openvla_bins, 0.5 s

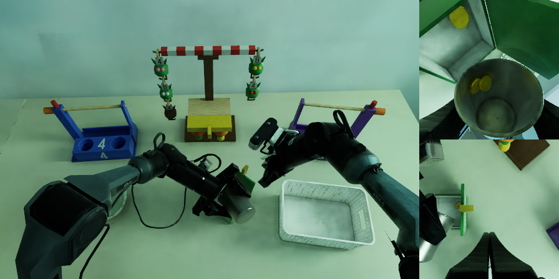R 146 64 695, -29 31 91, 63 -65 42, 0. L 67 162 706, 78 52 34, 61 -74 -27, 71. Camera 766, -2 -56 -83

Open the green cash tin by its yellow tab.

128 128 128 128 128 128 0 130 123 128 86 100 111 133
